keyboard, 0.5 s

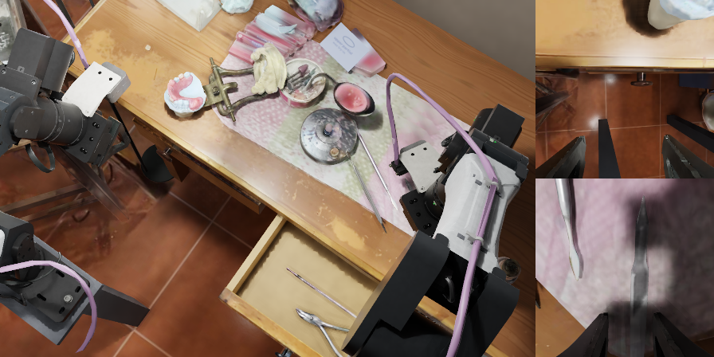R 236 871 199, -3 100 -2, 91 3 42, 28. L -235 829 317, 35 91 21, 81 -18 -55, 50. Camera 887, 0 96 29, 100 0 0

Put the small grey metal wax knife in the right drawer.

-
